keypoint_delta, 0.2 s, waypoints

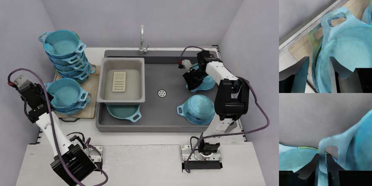R 313 889 547, -28 94 20, 69 5 72, 11. L -458 774 412, -54 56 63, 65 -21 73, 32. Camera 975, 1 87 50, 100 -2 0

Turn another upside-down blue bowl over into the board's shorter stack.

R502492503508498515492496500 L500499499501500501500500501
